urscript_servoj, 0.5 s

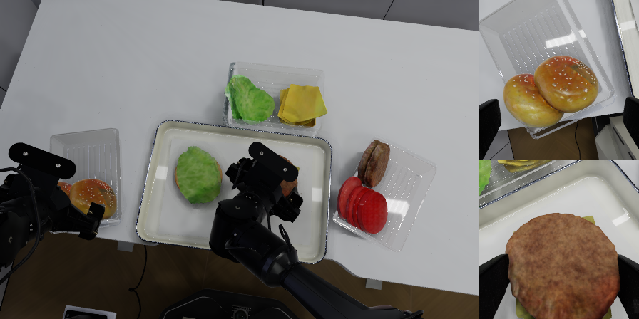R joints 60 116 -84 -43 63 107, 333 -17 63, 57 -25 -78, -46 -89 -5, 82. L joints 5 59 -49 1 63 17, 224 316 153, 37 10 -93, -18 -97 -17, 99. Camera 142 17 755, 30 5 -95, 15 -99 0
servoj([1.0440, 2.0238, -1.4623, -0.7522, 1.0997, 1.8697]) # right
rq_move(46) # right
servoj([0.0925, 1.0322, -0.8627, 0.0116, 1.1044, 0.2898]) # left
rq_move(1) # left

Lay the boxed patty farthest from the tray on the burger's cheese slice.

servoj([1.0455, 2.0244, -1.4563, -0.7535, 1.0972, 1.8724]) # right
rq_move(2) # right
rq_move(0) # left
